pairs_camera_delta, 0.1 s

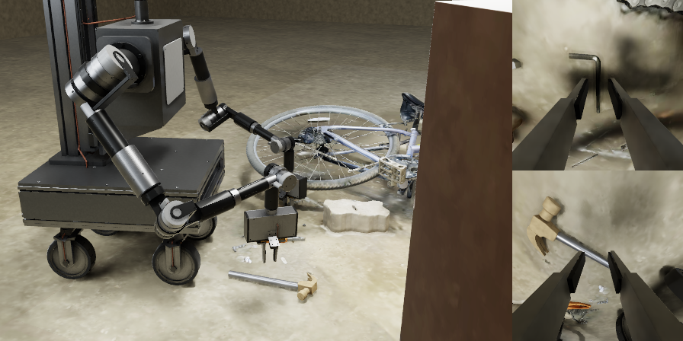R 41 267 1719, -2 90 44, -97 9 -22, 26. L 131 166 2298, 1 94 34, -73 -23 65, 23. Camera 970, 0 -94 -34

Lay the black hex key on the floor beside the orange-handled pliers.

R: position x=+0 y=+3 z=-3 rotation rx=-0.1 ry=+0.3 rz=+0.4 grip=+1 | L: position x=-1 y=+7 z=+3 rotation rx=+0.1 ry=+0.0 rz=+0.0 grip=-1
